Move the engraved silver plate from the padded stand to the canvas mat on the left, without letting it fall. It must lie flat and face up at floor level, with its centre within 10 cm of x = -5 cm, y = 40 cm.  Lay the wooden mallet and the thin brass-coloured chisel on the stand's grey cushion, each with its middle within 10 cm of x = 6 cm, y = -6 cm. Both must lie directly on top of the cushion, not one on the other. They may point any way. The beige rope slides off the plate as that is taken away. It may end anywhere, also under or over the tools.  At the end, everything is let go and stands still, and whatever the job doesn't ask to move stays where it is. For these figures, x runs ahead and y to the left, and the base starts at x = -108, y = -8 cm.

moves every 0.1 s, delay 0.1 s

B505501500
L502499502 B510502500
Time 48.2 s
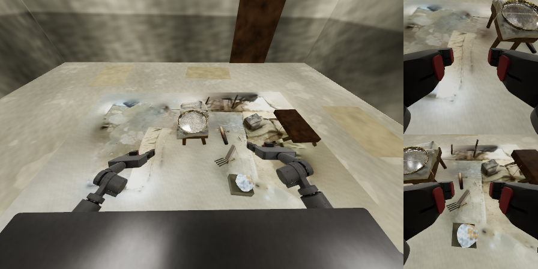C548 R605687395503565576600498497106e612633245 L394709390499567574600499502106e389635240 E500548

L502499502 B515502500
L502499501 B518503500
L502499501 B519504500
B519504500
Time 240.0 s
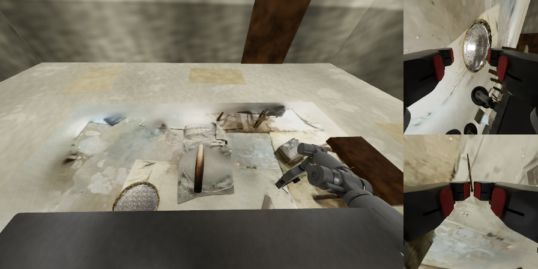C548 R659749345499600500409499459003e630607291 L363723266541565564537424554106e347613242 E500548

hold
R500501501
hold
R500501500
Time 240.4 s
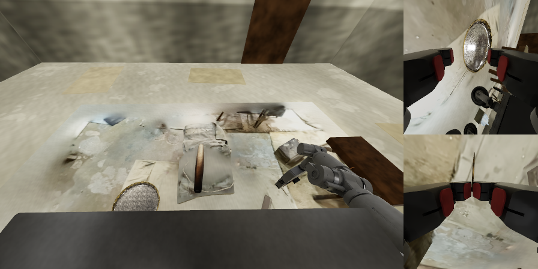C548 R659749346499600500409499458005e630607292 L363723266541565564537424554106e347613242 E500548

hold
hold
hold
hold
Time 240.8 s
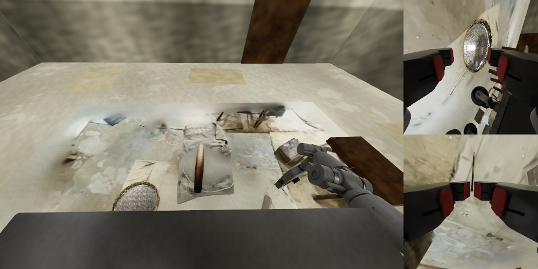C548 R658749346499600500409499458003e630607292 L363723266541565564537424554106e347613242 E500548

hold
hold
hold
hold
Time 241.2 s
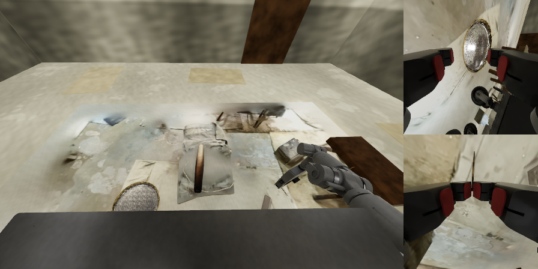C548 R658749346499600500409499458008e630607292 L363723266541565564537424554106e347613242 E500548

hold
hold
hold
hold
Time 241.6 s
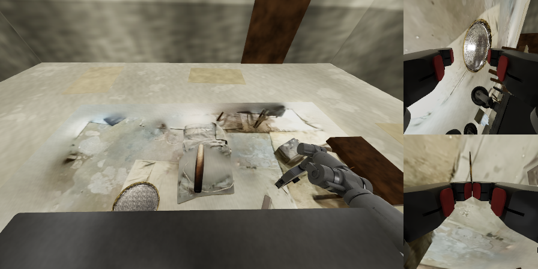C548 R658749346499600500409499458003e630607292 L363723266541565564537424554106e347613242 E500548

hold
hold
hold
hold
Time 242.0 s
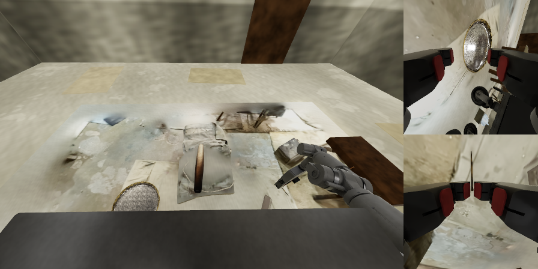C548 R658749346499600500409499458010e630607292 L363723266541565564537424554106e347613242 E500548

hold
hold
hold
hold
